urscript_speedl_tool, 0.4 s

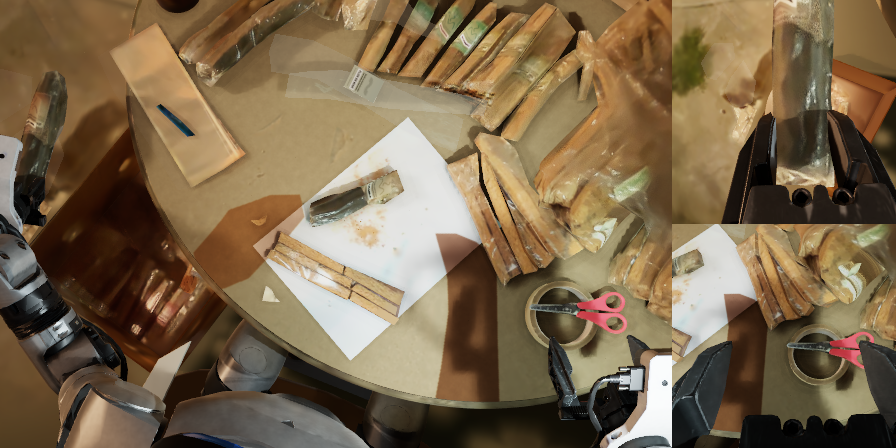R 281 666 -9, -6 61 79, 100 7 1, 84. L -414 778 207, -7 75 66, 97 19 -12, 32. Camera 858, 0 98 19, 100 0 0

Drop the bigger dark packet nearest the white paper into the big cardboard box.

speedl(in_tool([0.000, 0.000, 0.000, 0.00, 0.00, 0.00]), a=5) # right
rq_move(0) # right
speedl(in_tool([-0.012, -0.016, -0.001, 0.02, -0.03, -0.04]), a=5) # left
rq_move(255) # left
